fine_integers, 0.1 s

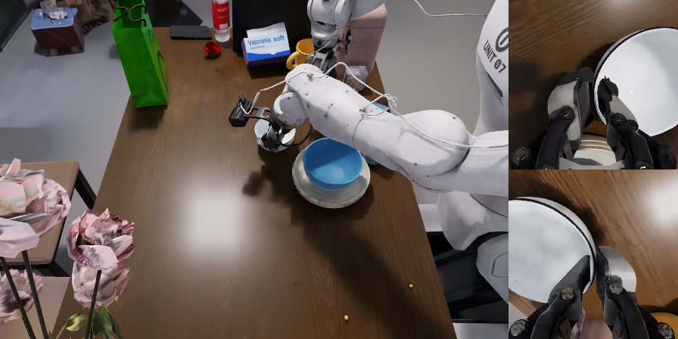R 311 -394 59, 0 24 -97, 86 -50 -12, 5. L 468 -179 57, 28 -23 -93, -34 -93 12, 5. Camera 492 497 819, 1 -61 -79, -100 -2 0
31076,-39409,5851,-25465,-14514,-1790,488,46786,-17891,5657,28825,-4785,4747,456

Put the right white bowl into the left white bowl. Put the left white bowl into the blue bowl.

31095,-39390,6558,-25448,-14498,-1811,0,46717,-17817,6324,28841,-4785,4695,0
